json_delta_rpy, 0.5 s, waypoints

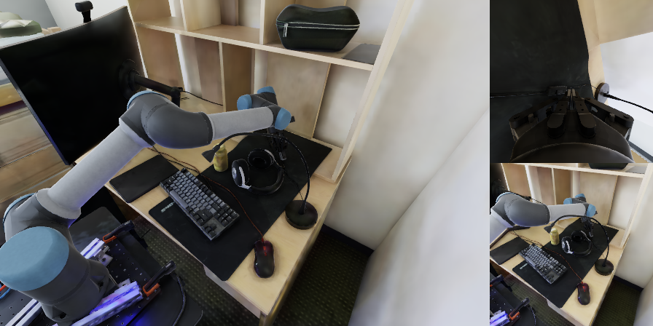R 809 -154 72, -26 -56 -78, -31 -72 62, 1. Camera 116 -495 697, 58 47 -66, 63 -78 0

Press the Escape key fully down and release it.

{"arm": {"position": {"x": 0.8, "y": -1.5, "z": 6.4}, "rotation": {"roll": -0.1, "pitch": -0.3, "yaw": 0.0}, "grip": 0.00}}
